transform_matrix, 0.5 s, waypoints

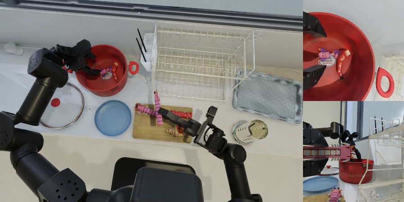R 353 20 190, 35 94 0, 3 -1 -100, 29. L 574 375 122, 36 -29 -89, -86 -47 -19, 70. Camera 147 35 1019, 29 4 -96, 13 -99 0
right matrix: 0.936 0.032 0.352 0.353 -0.352 -0.011 0.936 0.020 0.033 -0.999 0.001 0.190; gripper: 0.029
left matrix: 0.357 -0.862 0.359 0.574 -0.833 -0.468 -0.295 0.375 0.422 -0.194 -0.885 0.122; gripper: 0.070

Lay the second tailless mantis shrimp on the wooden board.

right matrix: 0.935 0.032 0.352 0.353 -0.352 -0.011 0.936 0.020 0.034 -0.999 0.001 0.190; gripper: 0.000
left matrix: -0.008 -0.860 0.510 0.578 -0.921 -0.193 -0.339 0.326 0.390 -0.473 -0.790 0.203; gripper: 0.061
